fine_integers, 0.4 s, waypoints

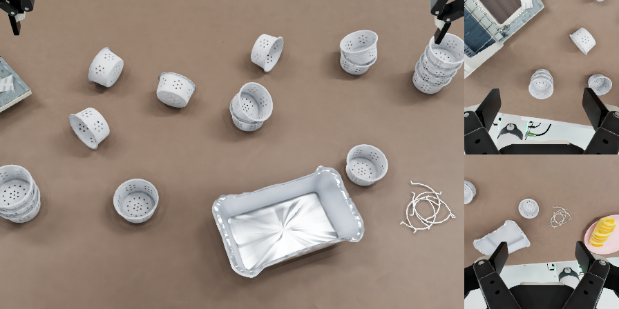R 503 -347 305, -16 7 -99, -17 -99 -4, 88. L 483 315 288, -10 4 -99, 14 -99 -5, 88. Camera 2 -2 867, 48 -4 -88, 4 -100 7
50280,-34724,30533,-30671,2527,2482,8760,48286,31470,28760,-30829,-2178,1489,8760

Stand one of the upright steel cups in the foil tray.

47273,-30025,20409,-28665,7759,4233,8760,39356,18106,22926,-30556,-3189,-3017,8760
